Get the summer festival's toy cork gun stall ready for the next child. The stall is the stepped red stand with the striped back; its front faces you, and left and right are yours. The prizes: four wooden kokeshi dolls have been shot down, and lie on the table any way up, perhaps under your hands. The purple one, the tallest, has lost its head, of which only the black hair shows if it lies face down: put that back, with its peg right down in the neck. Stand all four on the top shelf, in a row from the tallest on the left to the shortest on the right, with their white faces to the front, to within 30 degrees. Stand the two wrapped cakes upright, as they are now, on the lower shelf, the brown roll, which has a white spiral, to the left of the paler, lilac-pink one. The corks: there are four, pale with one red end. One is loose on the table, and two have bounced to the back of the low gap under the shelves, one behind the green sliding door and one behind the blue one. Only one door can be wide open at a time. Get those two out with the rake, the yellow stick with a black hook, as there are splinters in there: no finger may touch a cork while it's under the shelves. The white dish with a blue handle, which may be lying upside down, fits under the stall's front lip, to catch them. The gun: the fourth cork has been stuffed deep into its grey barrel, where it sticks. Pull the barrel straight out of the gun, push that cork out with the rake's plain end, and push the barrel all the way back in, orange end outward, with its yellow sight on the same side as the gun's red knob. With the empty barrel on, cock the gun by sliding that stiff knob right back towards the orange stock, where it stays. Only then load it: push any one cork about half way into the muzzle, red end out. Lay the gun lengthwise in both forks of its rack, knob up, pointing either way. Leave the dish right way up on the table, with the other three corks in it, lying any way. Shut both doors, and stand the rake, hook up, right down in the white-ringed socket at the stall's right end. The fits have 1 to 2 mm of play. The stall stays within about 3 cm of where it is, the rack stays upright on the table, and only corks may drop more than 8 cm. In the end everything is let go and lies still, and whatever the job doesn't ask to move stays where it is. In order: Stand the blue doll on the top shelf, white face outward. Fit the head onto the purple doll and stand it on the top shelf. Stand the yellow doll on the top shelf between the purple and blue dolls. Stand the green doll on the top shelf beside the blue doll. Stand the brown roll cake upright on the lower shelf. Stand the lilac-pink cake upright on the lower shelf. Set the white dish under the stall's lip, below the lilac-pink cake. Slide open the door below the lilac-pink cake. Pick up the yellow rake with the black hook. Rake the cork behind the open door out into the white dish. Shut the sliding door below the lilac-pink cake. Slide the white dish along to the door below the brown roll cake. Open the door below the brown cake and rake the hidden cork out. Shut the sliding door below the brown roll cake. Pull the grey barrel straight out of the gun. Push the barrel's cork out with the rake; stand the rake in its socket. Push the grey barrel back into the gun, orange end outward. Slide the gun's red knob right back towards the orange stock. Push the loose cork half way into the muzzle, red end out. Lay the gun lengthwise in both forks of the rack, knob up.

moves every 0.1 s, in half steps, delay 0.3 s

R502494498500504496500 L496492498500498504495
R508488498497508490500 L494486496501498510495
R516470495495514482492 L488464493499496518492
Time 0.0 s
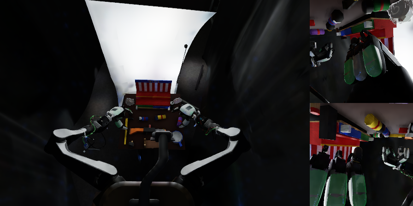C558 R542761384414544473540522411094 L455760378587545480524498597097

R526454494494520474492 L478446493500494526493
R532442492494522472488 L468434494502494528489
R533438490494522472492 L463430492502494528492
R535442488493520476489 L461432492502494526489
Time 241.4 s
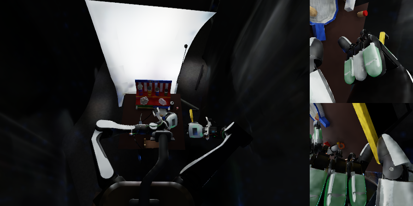C558 R569766362499599488600501492010 L522768386489594532594500533030

L502520506500498500500
L500518506
L502518506
L500516506
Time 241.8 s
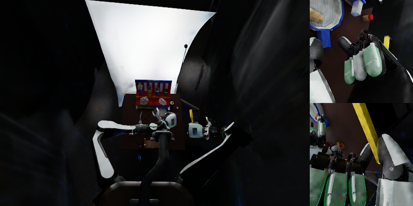C558 R569766362499599488600501492010 L521772389489594532594500534030

L500516506
L500514504498500502500
L502510502498500502468
L502504500498500500468
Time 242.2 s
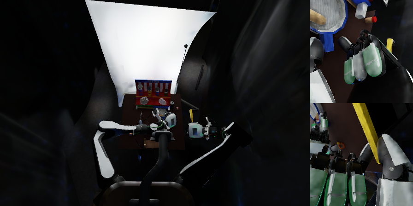C558 R569766362499599488600501492010 L521775390488594532594500535030

L502502498500500500481
L502502498500500500489
L502502498500500500489
L502502498500500500489
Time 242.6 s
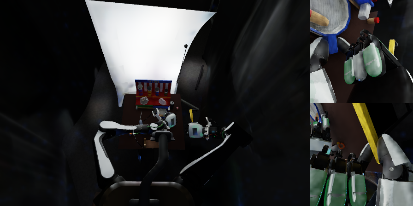C558 R569766362499599488600501492010 L521777391488594531593501536014

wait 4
L484500499500490500490
L464498500500480500490
L442498505500472500490
L430498510500466500490
L419498521502462500490
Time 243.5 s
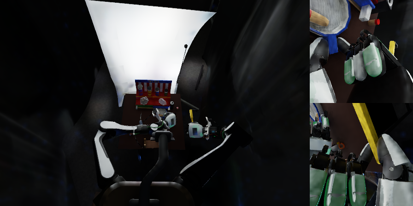C558 R569766362499599488600501492010 L520777391486594531592501539014

L423498521502464500490
L447500515500476502490
L457500511500482502490
L461498510500482500490
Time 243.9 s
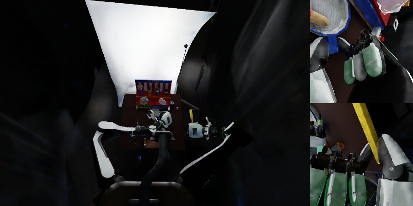C558 R569766362499599488600501492010 L509777392481594527582500558014

L457500513500480500490
L463500512500482500490
L474500508500490500490
L480500507500492500490
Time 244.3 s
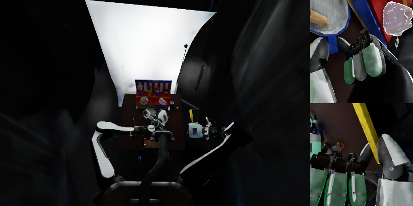C558 R569766362499599488600501492010 L502777393478594524574500568014

L478500507500492502490
L476500507500490502490
L477500509500490500490
L475502510500490500490
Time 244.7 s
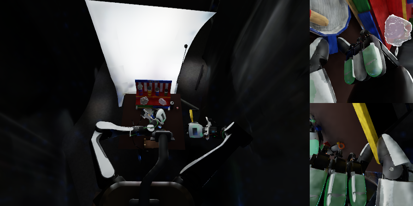C558 R569766362499599488600501492010 L498777394476594523569500572014

L477502509500490500490
L482500507500494500525
L488500505500496500525
L490500505500498500519
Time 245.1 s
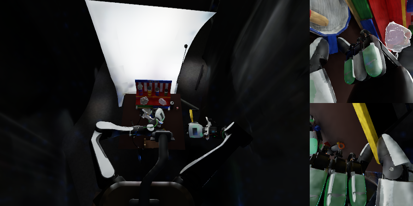C558 R569766362499599488600501492010 L496777395475594522566500575014

L492500502500498500511
L492500502500498500508
L494500502500498500506
L494500502500498500505
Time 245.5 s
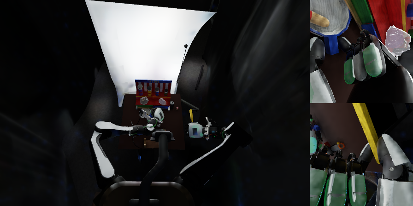C558 R569766362499599488600501492010 L494777396475594522565500576027

L496500502
L496500502
L496500502
L496500502
L496498502
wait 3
L506478496
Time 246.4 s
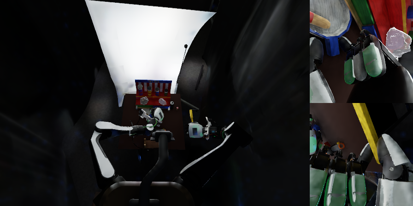C558 R569766362499599488600501492010 L494777396475594521564500577030

L511458489
L513436489500510502500
L509428489500516504500
L490440499500524506496
L472454508501532510500
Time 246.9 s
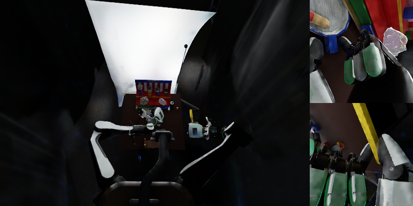C558 R569766362499599488600501492010 L494773395473594520564502577030

L457466515501534510500
L451470517502534508500
L447470519506534508494
L445472517508534506494
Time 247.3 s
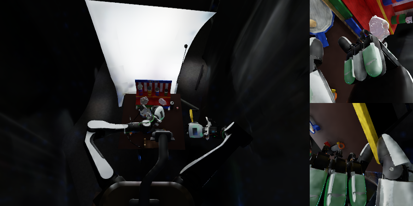C558 R569766362499599488600501492010 L494763394472592526578506562030

L443476517510532503492
L441480518512532501494
L439488516516532501493
L439492518518530499495
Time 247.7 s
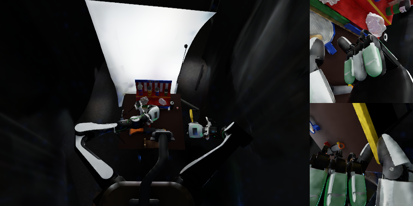C558 R569766362499599488600501492010 L487758397475589538592509539025

L435500520522526499493
L433506518520524495495
L435514516522524497494
L437516518526524496500
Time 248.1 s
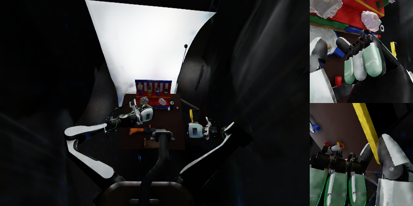C558 R569766362499599488600501492010 L480755400486583555599506516018

L443524515526518496500
L453528513524514497500
L468526508516512497500
L482526503514510495500
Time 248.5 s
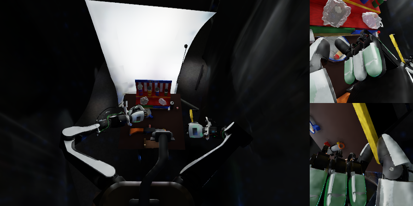C558 R569766362499599488600501492010 L469756403499571570600502499011

L488520503514508495500
L492522500510506497500
L492518502510506497500
L494516500510506497500
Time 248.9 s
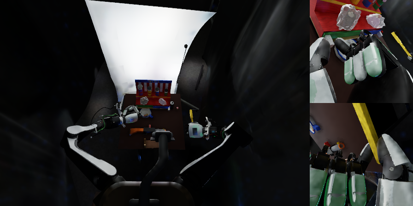C558 R569766362499599488600501492010 L462758405505561579600501493011

L498512500506504498500
L498514500506502498491
L496512500510502497491
L498512498506502498500
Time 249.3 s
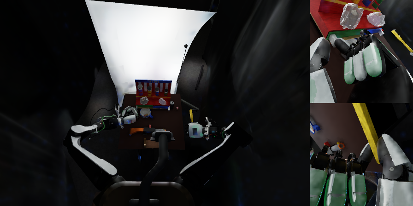C558 R569766362499599488600501492010 L459761406509554584599501489011

L502510498
L504504498
hold
hold
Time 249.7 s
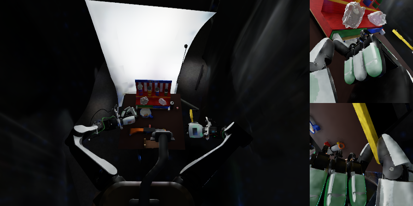C558 R569766362499599488600501492010 L458763406510550586599500488000

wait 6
L500510506
L499522514
L513532517
L527536516
L556524507
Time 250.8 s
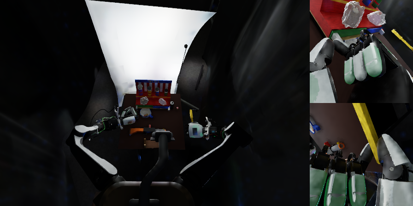C558 R569766362499599488600501492010 L458764407511549586599500488000

L578512497
L588502495
L590500493
L590500493
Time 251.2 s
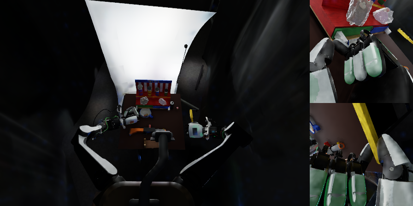C558 R569766362499599488600501492010 L461769410509550586599501489000

L588500493
L582500491
L576502491
L560502492
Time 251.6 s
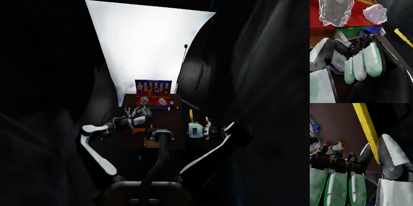C558 R569766362499599488600501492010 L477769410509549586599501489000

L550502493
L532502494
L518502495
L501480480
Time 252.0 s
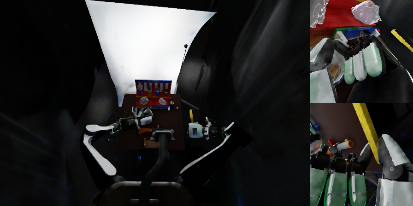C558 R569766362499599488600501492010 L488769409510550586599500489000

L490460467496502498500
L490456467487496489500
L487462481483486481500
L491476489479482477500
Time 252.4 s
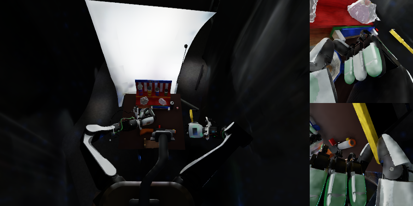C558 R569766362499599488600501492010 L491768406511551586599500488000

L503484486474484475500
L509486483474486473500
L509486483474486473500
L507488486474484473500
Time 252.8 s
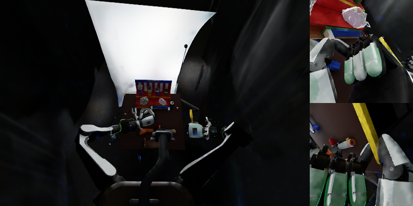C558 R569766362499599488600501492010 L490763402511560579599485498000

L509488485476484473500
L511488485476484471500
L511490483474486471500
L511490483474486471500
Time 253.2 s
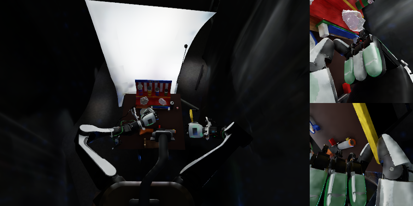C558 R569766362499599488600501492010 L492761399515572568594468513000

L511490485476484473500
L511490485476484473500
L513492483474486471500
L513492483474486471500
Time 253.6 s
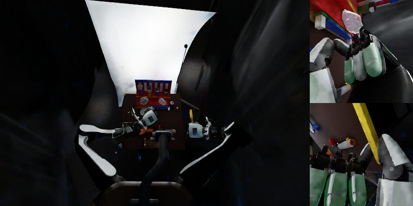C558 R569766362499599488600501492010 L493760397522579557584455531000

L511494485476484473500
L513494485476484471500
L513496485474486471500
L515496485474486471500
